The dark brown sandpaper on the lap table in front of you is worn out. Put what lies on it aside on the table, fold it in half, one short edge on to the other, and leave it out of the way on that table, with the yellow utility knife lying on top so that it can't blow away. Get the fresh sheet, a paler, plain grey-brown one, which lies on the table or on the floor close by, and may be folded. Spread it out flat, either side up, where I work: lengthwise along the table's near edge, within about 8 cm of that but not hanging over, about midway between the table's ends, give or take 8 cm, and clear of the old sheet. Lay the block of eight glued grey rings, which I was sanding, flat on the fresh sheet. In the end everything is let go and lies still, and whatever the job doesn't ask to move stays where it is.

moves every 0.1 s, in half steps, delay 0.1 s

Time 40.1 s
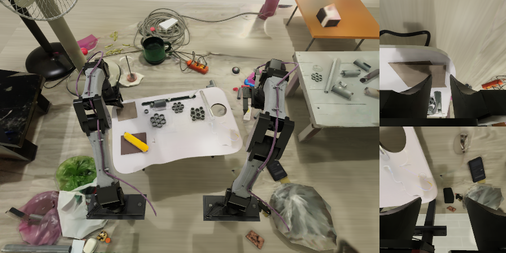C561 R577697374501597523600500495085 L418726403500600497479503598032

L504504503500504500492
L505500504502504499492
L504500507503504501492
L503500505503502501492
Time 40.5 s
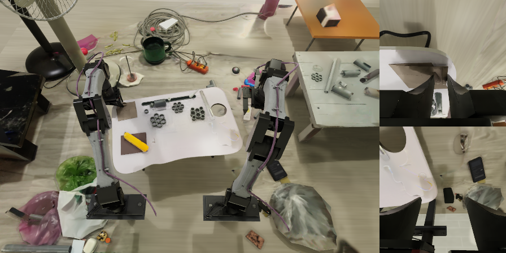C561 R577697374501597523600500495085 L418726403501600497480503598023

L503500505501502502492
L502502504500502500495
L502506504500500500495
L501508502500500500506
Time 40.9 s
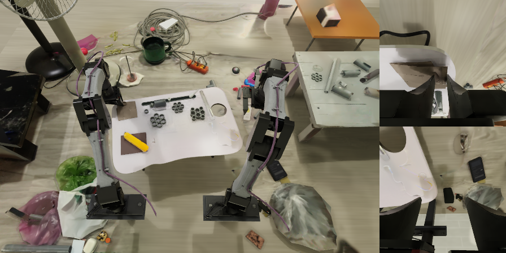C561 R577697374501597523600500495085 L418725403500600498481502598021

L501508502
L500508500
L500508500
L502508499
L502508499
L502508499
L501508497
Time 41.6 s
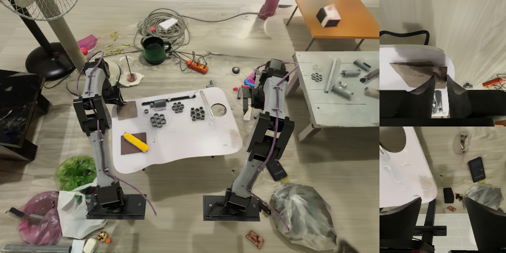C561 R577697374501597523600500495085 L418725404500600499481501598021

L501508497
L501508497
L501508497
L501508497
L501508497
L500506496
L500502496
L501498497
L501492497
L499488498
L498488501
L498492501
L498494501500500500506
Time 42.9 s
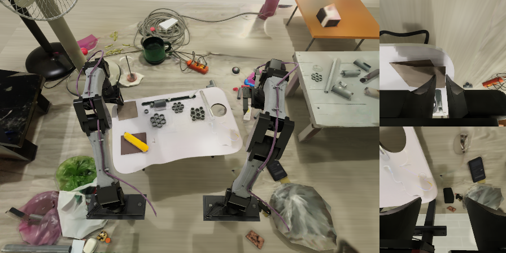C561 R577697374501597523600500495085 L419725404500600499481501598018

L498492501
L498492501
L498494501500498500506
L496494502
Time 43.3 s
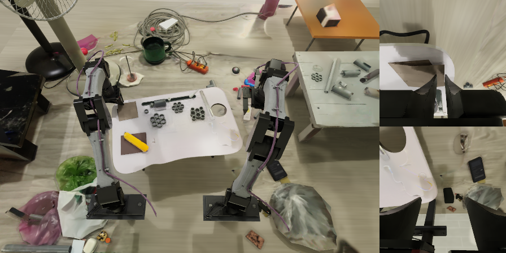C561 R577697374501597523600500495085 L419725404500600499481501598012

L498494501500500500506
L498496501500500500506
hold
L497500499500500500506
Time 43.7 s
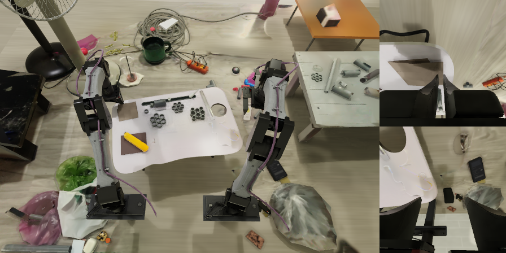C561 R577697374501597523600500495085 L419724404500600499481501598008

hold
L497500499500500500506
hold
L499500498500500500506
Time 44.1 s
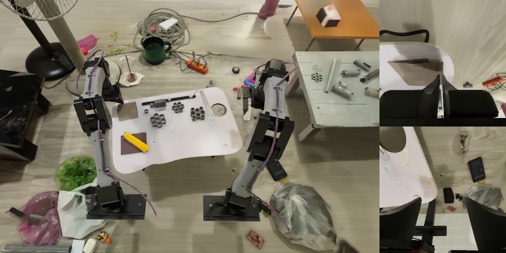C561 R577697374501597524600500495085 L419724404500600499481501598002

hold
L499500498500500500506
hold
L500500500500500500506
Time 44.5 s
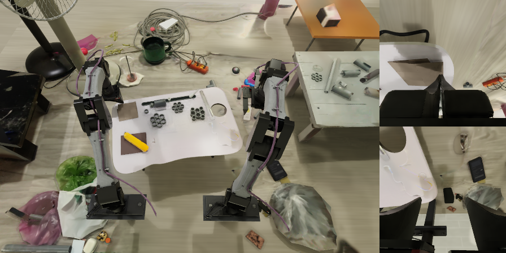C561 R577697374501597524600500495085 L419724404500600499481501598007

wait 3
L499500498500500500536
L499500498500500500536
L501500497498500501522
hold
hold
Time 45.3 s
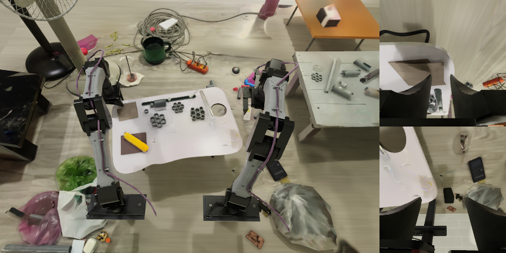C561 R577697374501597524600500495085 L419724404500600498481502598036

hold
L498474501
L498450501
L496456509
L496480514505500502500
L498502505
